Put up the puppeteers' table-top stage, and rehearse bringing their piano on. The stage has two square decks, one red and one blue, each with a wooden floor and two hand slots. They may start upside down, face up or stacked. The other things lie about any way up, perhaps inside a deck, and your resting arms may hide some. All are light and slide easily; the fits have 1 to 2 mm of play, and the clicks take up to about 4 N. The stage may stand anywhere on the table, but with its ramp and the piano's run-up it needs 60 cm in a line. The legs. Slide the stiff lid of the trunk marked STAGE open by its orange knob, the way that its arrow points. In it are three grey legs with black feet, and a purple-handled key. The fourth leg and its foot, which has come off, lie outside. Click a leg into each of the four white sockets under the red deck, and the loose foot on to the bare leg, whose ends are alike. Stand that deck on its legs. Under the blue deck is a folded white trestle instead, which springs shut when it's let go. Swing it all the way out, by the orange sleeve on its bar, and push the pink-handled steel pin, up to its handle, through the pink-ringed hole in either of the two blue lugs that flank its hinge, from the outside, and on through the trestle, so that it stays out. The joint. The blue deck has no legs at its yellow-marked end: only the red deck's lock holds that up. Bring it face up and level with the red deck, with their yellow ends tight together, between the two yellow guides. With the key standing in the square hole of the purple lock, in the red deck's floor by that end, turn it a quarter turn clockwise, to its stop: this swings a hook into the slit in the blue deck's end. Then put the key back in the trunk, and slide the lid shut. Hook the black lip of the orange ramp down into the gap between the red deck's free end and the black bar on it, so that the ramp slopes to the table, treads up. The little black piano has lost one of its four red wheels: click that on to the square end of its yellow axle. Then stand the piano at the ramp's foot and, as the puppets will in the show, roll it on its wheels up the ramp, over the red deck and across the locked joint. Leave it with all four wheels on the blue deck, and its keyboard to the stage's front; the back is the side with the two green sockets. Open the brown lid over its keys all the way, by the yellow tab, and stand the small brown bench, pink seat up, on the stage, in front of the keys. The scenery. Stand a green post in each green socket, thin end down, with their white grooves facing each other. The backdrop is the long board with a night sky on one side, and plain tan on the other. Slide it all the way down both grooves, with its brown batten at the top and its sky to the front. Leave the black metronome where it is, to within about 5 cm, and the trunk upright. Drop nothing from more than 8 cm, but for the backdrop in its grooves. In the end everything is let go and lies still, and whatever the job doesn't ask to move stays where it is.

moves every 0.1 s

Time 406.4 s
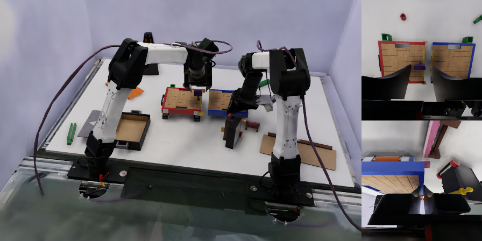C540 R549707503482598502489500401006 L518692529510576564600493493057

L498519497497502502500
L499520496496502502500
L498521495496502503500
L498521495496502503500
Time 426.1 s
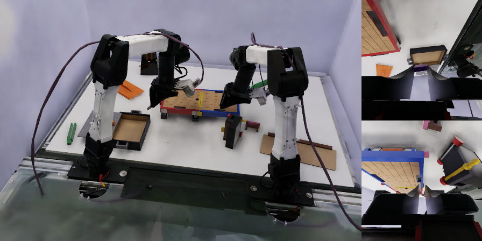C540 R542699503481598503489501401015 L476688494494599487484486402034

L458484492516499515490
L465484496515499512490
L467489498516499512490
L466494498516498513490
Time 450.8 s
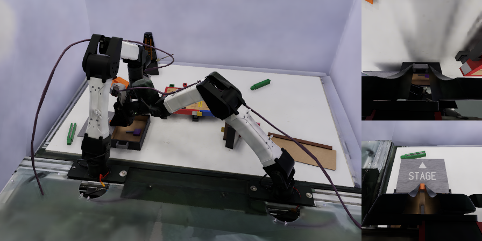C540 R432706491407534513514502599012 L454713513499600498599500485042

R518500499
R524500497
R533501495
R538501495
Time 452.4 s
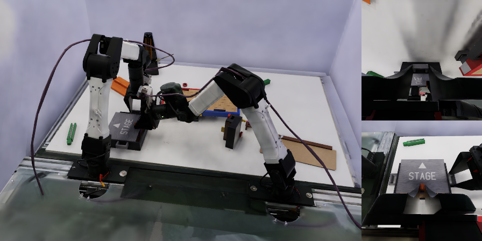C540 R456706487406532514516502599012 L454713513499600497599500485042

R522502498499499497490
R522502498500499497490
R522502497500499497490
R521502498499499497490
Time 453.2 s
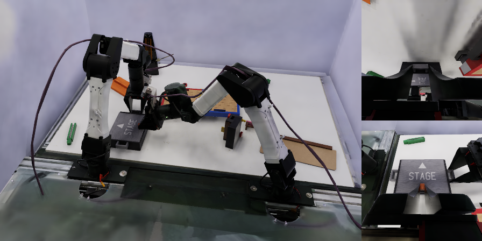C540 R460706486406532514516502599012 L454713513499600497599500485042

R514502499
R512502499
R508502499
R506502499 L496500501
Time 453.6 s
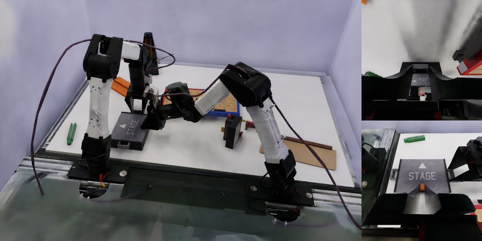C540 R462706486407533513515502599012 L455713513501600497599499485042

R504503500 L495500501
R503503500 L495500501
R503503500 L494500501
R503503500 L494500501
R503503500 L495500501
R503503500 L495500501
R503503500 L495500501
R503503500 L495500501
R503503499 L495500501
R503503500 L495500501
R503503500 L495500501
R501500500500500499524 L497500501501500501526
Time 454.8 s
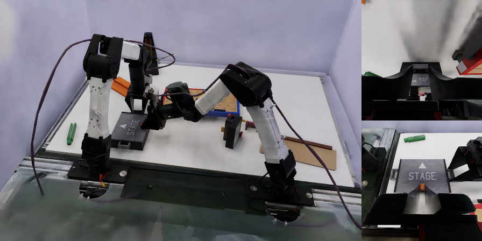C540 R462706486407534513515502599012 L456713513501600497599498485042

R500497500500500500524 L500500500500500500526
R499496501500500500521 L501500500500499500521
R494496499 L509500497499497497500
R492496497 L511500497499496496500
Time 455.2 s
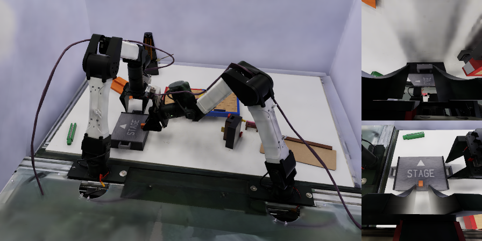C540 R465706487407536513515502599034 L452713514498600498598502481066

R492495497 L511500497499496496500
R498493496 L511491497499496496500
R504492495 L511482497499496496500
R515486494 L511468497501494497500
R524480493 L511457498503492497500
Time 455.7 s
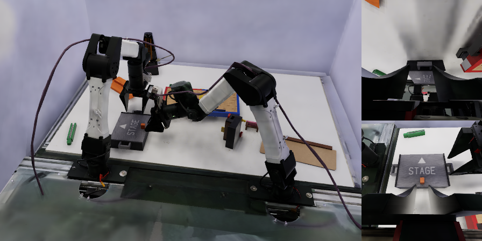C540 R468706485408538513515503599034 L453709514497600497598502481066

R518480497501500503500 L509456500508485499500
R505478499503499505500 L508458502512479500500
R493481500504498506500 L503470512515474501500
R491487497503497505500 L501480522517472502500
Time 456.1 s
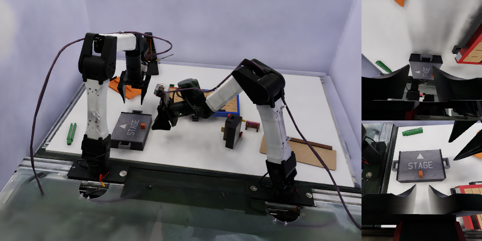C540 R473704486409538515518504598034 L451699515493600506600507493066

R491488497503497505500 L497490535517472502500
R491488497503497505500 L496494546519473501500
R491488498503497505500 L496496547518476500500
R493489500503498504500 L495503550516477499500
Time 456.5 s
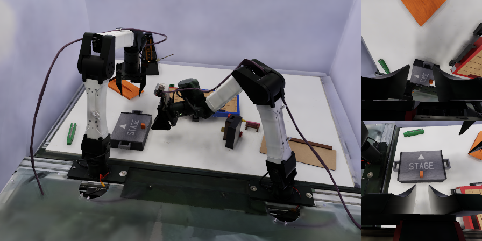C540 R473703485408537514516504599034 L447696525486597518598512513066

R494490501503499504500 L495509550514479499500
R495492501502500503500 L494510554515479499500
R496494501 L498507543513483498500
R497497500 L497505544514483498500
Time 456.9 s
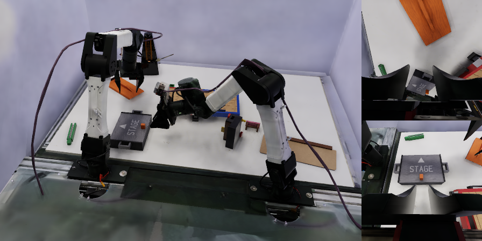C540 R472701485407534514515502599034 L443699536480595523595514526066

R498499500 L497505546515482499500
L495506553516480499500
L498507543514483498500
L498508539514483498500
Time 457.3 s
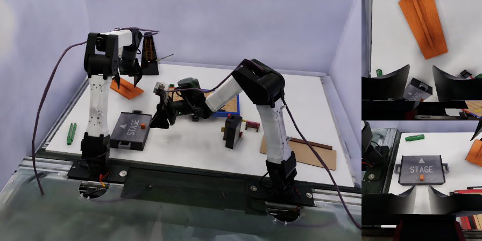C540 R472701485407534513515502599034 L439701546474592529591514538066

L499507536514483498500
L499505539515483498500
L500506537515484498500
L502505528512487497500
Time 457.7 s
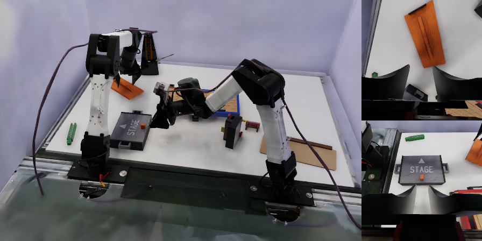C540 R472701485407534513515502599034 L436703553468589532587514547066

L503504525513486497500
L504503525514486497500
L504504525514485498500
L505505524514486498500
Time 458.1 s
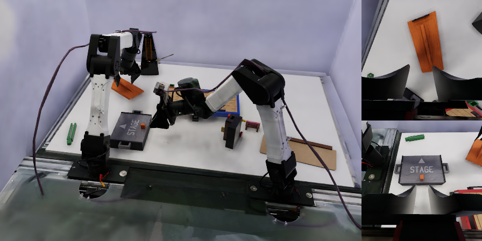C540 R472701485407534513515502599034 L435704556464587535584513553066

L505506523513486498500
L507504521513488497500
L507504520516484498500
L508504520520480499500
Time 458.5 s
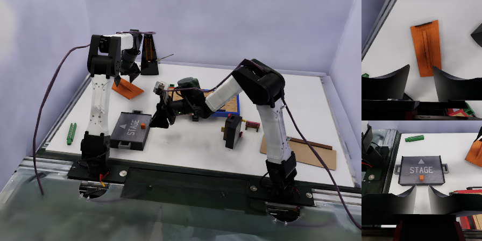C540 R471700485407534514515502599034 L433705560458583537577511562066

L508504517518482499500
L510507512514486498500
L511506509510491497500
L510507507508493496500
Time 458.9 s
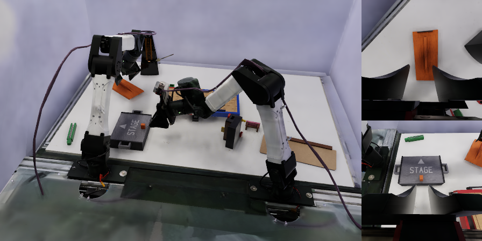C540 R471701486407534514516502599034 L433704562453579540571507570066

L510508506506494496500
L511508505506495496500
L510507505505496496500
L508506503504497497500
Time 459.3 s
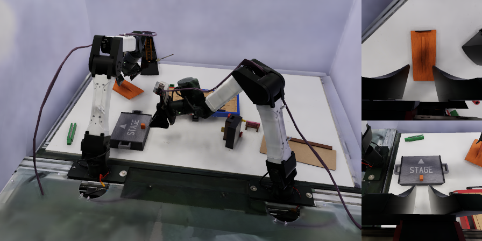C540 R471701485407534514516502599034 L434705563453578541569503572066

L505504502502498498500
L501502501
hold
hold
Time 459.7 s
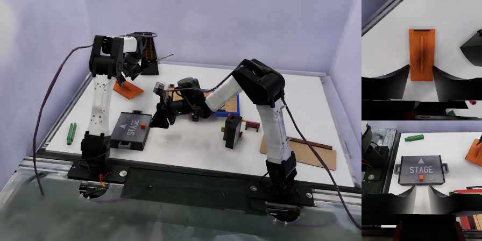C540 R472701485407534514516502599034 L435707563453578542568500574066

hold
hold
L498505503499500500466
L496509506499500500466
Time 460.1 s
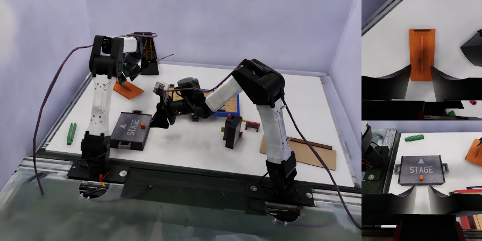C540 R472701485407534514516502599034 L435707563453578542568501574045

L496510507499500499476
L496507509
L495501511
L494497513504501499500
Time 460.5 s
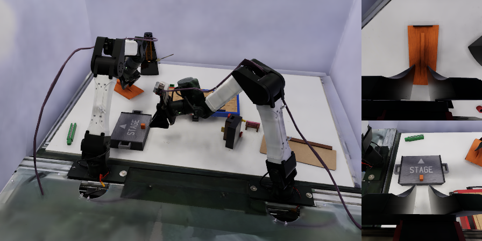C540 R472701485407534514516502599034 L435712563453579539567504574033

L494497513503501499500
L494499512503501499500
L494501511
L495500510
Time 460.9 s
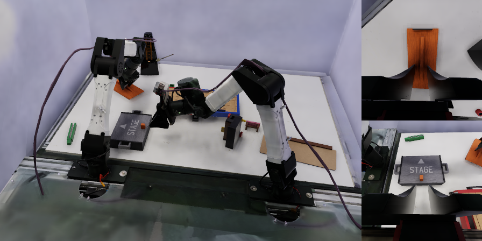C540 R472701485407534514516502599034 L434714565453578540566502575033

L496497509
L497496507
L498496506
L498496506
